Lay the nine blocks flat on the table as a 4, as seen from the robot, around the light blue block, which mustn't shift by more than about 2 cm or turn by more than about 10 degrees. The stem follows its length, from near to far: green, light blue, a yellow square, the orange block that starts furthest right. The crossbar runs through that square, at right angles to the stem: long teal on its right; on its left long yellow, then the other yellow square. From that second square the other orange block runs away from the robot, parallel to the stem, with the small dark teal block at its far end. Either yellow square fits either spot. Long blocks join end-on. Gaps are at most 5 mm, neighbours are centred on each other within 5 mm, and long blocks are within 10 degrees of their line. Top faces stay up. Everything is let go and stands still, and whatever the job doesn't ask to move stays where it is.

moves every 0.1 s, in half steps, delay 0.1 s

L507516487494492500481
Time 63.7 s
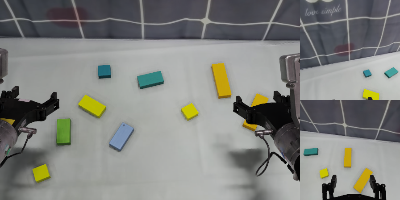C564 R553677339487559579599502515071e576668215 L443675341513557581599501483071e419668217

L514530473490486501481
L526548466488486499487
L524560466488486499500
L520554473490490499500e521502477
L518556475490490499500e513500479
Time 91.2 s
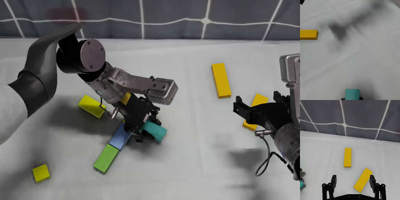C564 R553677339487559579599502515071e576668215 L502711335553581476459500409031e428624290

L489506509
L493502509
L494500506
L494500506
L496500504
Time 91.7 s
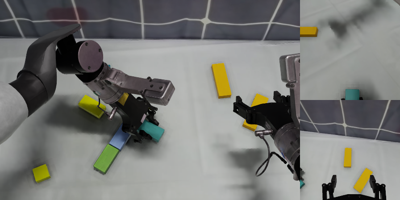C564 R553677339487559579599502515071e576668215 L501712336552582477459500409031e429623290

hold
L500500502500500500516
L500500502500500500516
L500500500500500500513
hold
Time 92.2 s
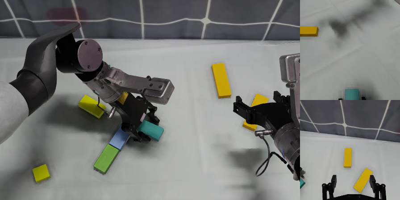C564 R553677339487559579599502515071e576668215 L501712337552582477459500409045e429623290

hold
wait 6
L500474500
L500446500
L481442513505504508506
L461456523507506514506
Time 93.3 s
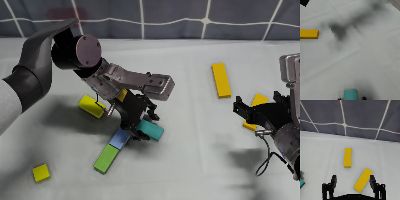C564 R553677339487559579599502515071e576668215 L499705337550583477458500409047e426620291

L444474532507506516500
L436482534507506514500
L438488534507504512500
L436492534507504512500
L432496535509504511500
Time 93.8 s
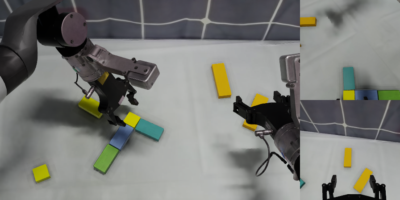C564 R553677339487559579599502515071e576668215 L485701344539589479453499412051e424614292

L434498534507504512500e502478504
L434500534507504512500e508482505
L434504536509504513500
L442504530507504512500
L465502518505504508500
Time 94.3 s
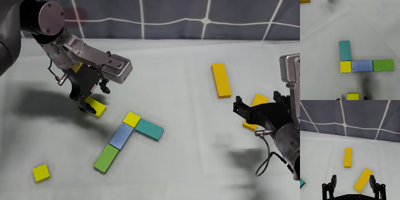C564 R553677339487559579599502515071e576668215 L468702351530594483450500413051e425611292

L473504516502502506500
L473506516502502506500
L471506514504502506500
L479506509502502504500
L481504509502502504500e512494503
